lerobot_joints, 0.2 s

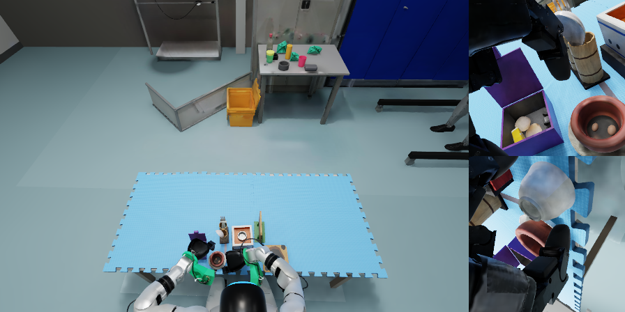R joints -48 -16 58 37 -92 -44 -31, 247 40 33, 23 11 -97, -46 89 -1, 69, tips -6 41 136, -8 121 134, -43 38 56. L joints -27 76 -53 -17 19 7 1, 261 168 107, 5 4 -100, -72 70 -1, 82, tips 4 -37 135, 1 -130 137, -38 -38 67. Camera -45 6 1182, 64 2 -77, -1 -100 -3
{"right_j1.pos": -47.7, "right_j2.pos": -15.5, "right_j3.pos": 58.2, "right_j4.pos": 36.6, "right_j5.pos": -91.8, "right_j6.pos": -44.0, "right_j7.pos": -31.4, "right_grip.pos": 66, "right_thumb_x.pos": -5.9, "right_thumb_y.pos": 41.0, "right_thumb_z.pos": 136.0, "right_index_x.pos": -8.4, "right_index_y.pos": 120.7, "right_index_z.pos": 134.5, "right_middle_x.pos": -42.8, "right_middle_y.pos": 38.4, "right_middle_z.pos": 56.2, "left_j1.pos": -26.8, "left_j2.pos": 76.5, "left_j3.pos": -52.7, "left_j4.pos": -16.6, "left_j5.pos": 18.7, "left_j6.pos": 7.3, "left_j7.pos": 1.4, "left_grip.pos": 79, "left_thumb_x.pos": 4.5, "left_thumb_y.pos": -37.4, "left_thumb_z.pos": 135.5, "left_index_x.pos": 1.1, "left_index_y.pos": -130.2, "left_index_z.pos": 137.3, "left_middle_x.pos": -37.5, "left_middle_y.pos": -37.6, "left_middle_z.pos": 66.5}

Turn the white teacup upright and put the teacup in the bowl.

{"right_j1.pos": -47.9, "right_j2.pos": -15.0, "right_j3.pos": 58.8, "right_j4.pos": 38.2, "right_j5.pos": -92.7, "right_j6.pos": -43.5, "right_j7.pos": -32.8, "right_grip.pos": 68, "right_thumb_x.pos": -5.8, "right_thumb_y.pos": 41.5, "right_thumb_z.pos": 136.0, "right_index_x.pos": -8.3, "right_index_y.pos": 120.2, "right_index_z.pos": 134.5, "right_middle_x.pos": -42.8, "right_middle_y.pos": 38.4, "right_middle_z.pos": 56.2, "left_j1.pos": -26.8, "left_j2.pos": 76.5, "left_j3.pos": -52.7, "left_j4.pos": -16.6, "left_j5.pos": 18.7, "left_j6.pos": 7.3, "left_j7.pos": 1.4, "left_grip.pos": 85, "left_thumb_x.pos": 4.5, "left_thumb_y.pos": -37.5, "left_thumb_z.pos": 135.5, "left_index_x.pos": 1.2, "left_index_y.pos": -129.7, "left_index_z.pos": 137.4, "left_middle_x.pos": -37.5, "left_middle_y.pos": -37.6, "left_middle_z.pos": 66.5}
